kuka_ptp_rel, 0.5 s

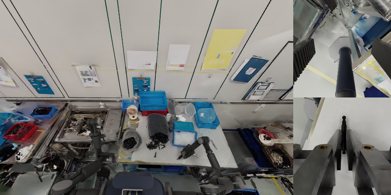R joints -74 42 79 -100 73 105 -89, 377 -389 20, -12 35 -93, 94 33 1, 6. L joints -129 -106 88 -104 22 145 -31, 448 411 161, -6 -2 -100, 64 -77 -3, 74. Camera -49 -49 1315, 70 1 -71, 2 -100 1

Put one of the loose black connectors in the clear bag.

R: PTP_REL {A1 1.72, A2 0.22, A3 -0.57, A4 -1.11, A5 1.09, A6 0.90, A7 4.33}
R: GRIP(0.0)
